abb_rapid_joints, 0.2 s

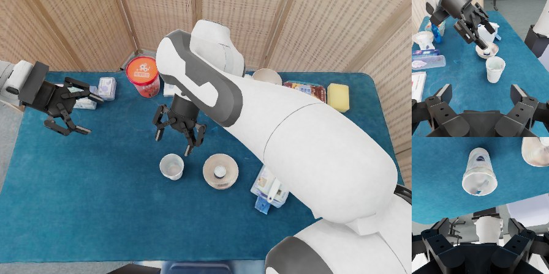R joints 17 36 14 -85 25 89 0, 453 136 205, -66 25 -71, -36 -93 1, 85. L joints 20 16 13 -111 -44 86 96, 491 350 257, -5 -82 -57, -100 6 0, 85. Camera 243 21 854, 36 4 -93, 13 -99 1
T_ROB_R: MoveAbsJ [16.9,35.9,13.6,-84.6,25.2,88.7,0.0], vmax, fine, tool0;
T_ROB_R: g_MoveTo 84.5;
T_ROB_L: MoveAbsJ [19.8,16.1,13.1,-110.9,-44.4,86.2,96.0], vmax, fine, tool0;
T_ROB_L: g_MoveTo 84.7;

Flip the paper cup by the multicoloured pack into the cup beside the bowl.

T_ROB_R: MoveAbsJ [16.7,34.4,13.5,-83.3,25.2,85.7,1.7], vmax, fine, tool0;
T_ROB_L: g_MoveTo 84.8;
